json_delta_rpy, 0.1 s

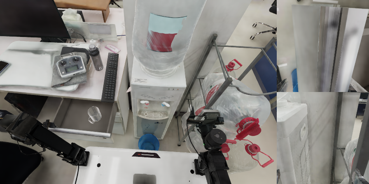R 245 -290 166, 100 1 -5, 1 -100 0, 88. L 140 529 -48, 48 -4 -88, 88 -2 48, 66. Camera -124 3 838, 56 4 -83, 7 -100 0

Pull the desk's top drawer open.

{"left": {"position": {"x": -18.8, "y": 0.4, "z": 0.8}, "rotation": {"roll": 0.1, "pitch": 1.1, "yaw": 0.0}, "grip": 0.74}}
